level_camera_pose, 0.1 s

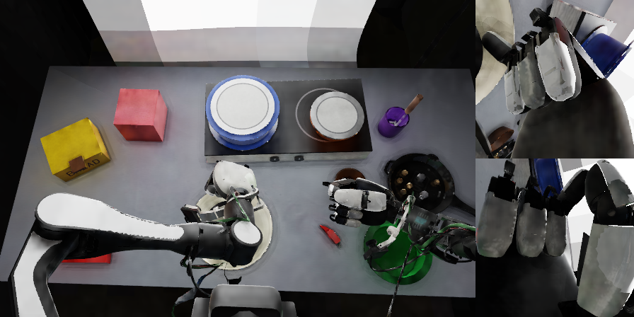R 168 691 190, -58 -69 43, 50 -72 -47, 0, tips 44 84 62, 45 58 67, 26 75 5, 39 74 -10, 51 73 -28. L -54 838 207, -1 99 -10, -1 10 99, 17, tips 20 -94 75, 19 -50 76, 18 -73 13, 35 -73 3, 51 -72 -7. Camera 870, -3 93 36, 100 4 0
R542673297442431543550428453000t500500500i500500500m500500500r500500500l500500500 L486709302499599490499510599017t500500500i500500500m500500500r500500500l500500500

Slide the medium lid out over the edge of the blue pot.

L487703302499600490499510600023
